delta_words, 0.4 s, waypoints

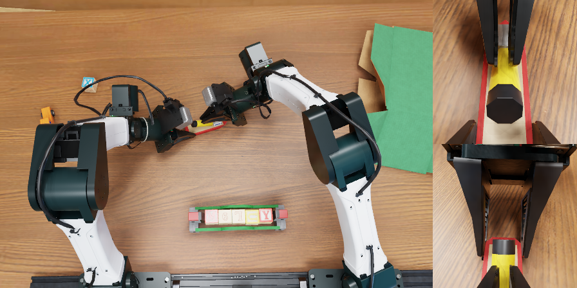R -39 832 356, -85 46 -25, -30 -4 95, 5. L -83 863 340, 78 58 24, 30 0 -96, 33. Camera 882, -1 94 33, 100 1 0

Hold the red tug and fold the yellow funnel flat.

R right 4 down 39 near 4 tipnear 2 cw 2 tipright 7 close 1 L away 1 tipaway 0 close 33
